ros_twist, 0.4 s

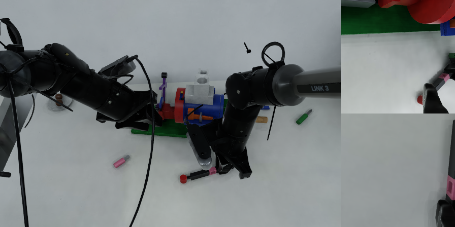R 336 -64 14, -4 13 -99, 96 28 0, 10. L 378 83 121, 21 -56 -80, -20 -83 52, 28. Camera -12 20 547, 69 4 -72, 0 -100 -5

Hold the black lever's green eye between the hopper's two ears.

right_twist: {linear: {x: 0.000, y: 0.000, z: 0.000}, angular: {x: 0.00, y: 0.00, z: 0.00}}
right_gripper: {position: 0.000}
left_twist: {linear: {x: -0.070, y: 0.161, z: -0.103}, angular: {x: 0.71, y: -0.47, z: -0.87}}
left_gripper: {position: 0.029}
